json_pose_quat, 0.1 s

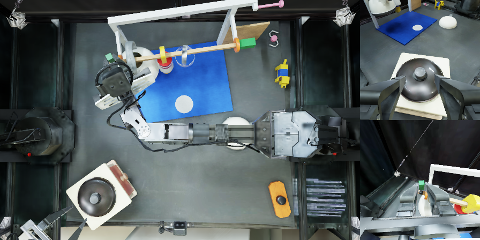R 193 170 269, 86 46 -19, 47 -88 -2, 14. L -221 285 185, 61 -60 -52, -70 -71 -1, 46. Camera 3 -10 870, 6 1 -100, 0 -100 -1
{"right": {"position": [0.193, 0.170, 0.269], "rotation": [0.161, -0.750, -0.182, -0.616], "gripper": 0.014}, "left": {"position": [-0.221, 0.285, 0.185], "rotation": [0.184, 0.805, -0.330, 0.457], "gripper": 0.046}}

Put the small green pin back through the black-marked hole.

{"right": {"position": [0.188, 0.171, 0.261], "rotation": [0.162, -0.748, -0.184, -0.617], "gripper": 0.000}, "left": {"gripper": 0.047}}
